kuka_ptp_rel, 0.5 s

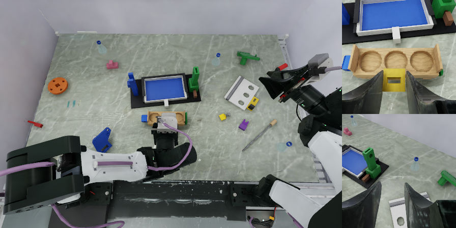R joints -24 70 30 38 -64 -1, 339 -295 233, 78 63 0, 63 -78 0, 33. L joints -74 102 42 13 -68 -44, 239 21 74, 96 2 -27, 1 -100 -1, 30. Camera 1 -1 720, 39 1 -92, 1 -100 0

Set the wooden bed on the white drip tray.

R: GRIP(33.5)
L: PTP_REL {A1 0.04, A2 1.03, A3 -0.31, A4 1.44, A5 0.02, A6 0.08}
L: GRIP(0.0)
